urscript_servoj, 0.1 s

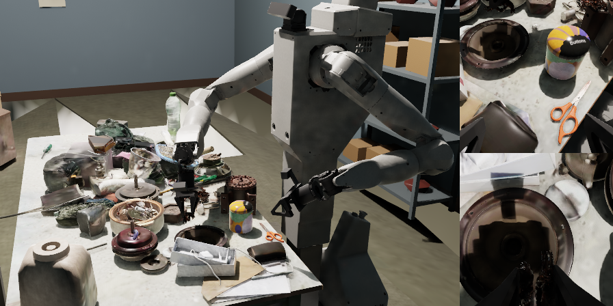R joints -59 -20 87 82 -68 -48 2, 565 165 106, 12 51 -85, 89 -44 -14, 31. L joints -49 24 29 -129 7 18 57, 287 321 163, 55 -61 -57, -74 -67 0, 89. Camera 967 1698 912, -32 -88 -34, -94 34 0
servoj([-1.0361, -0.3535, 1.5219, 1.4368, -1.1954, -0.8342, 0.0273]) # right
rq_move(168) # right
servoj([-0.8492, 0.4194, 0.5037, -2.2443, 0.1250, 0.3158, 1.0015]) # left
rq_move(3) # left

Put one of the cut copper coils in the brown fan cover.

servoj([-1.0817, -0.2763, 1.6220, 1.3329, -1.2193, -0.7726, 0.0622]) # right
rq_move(198) # right
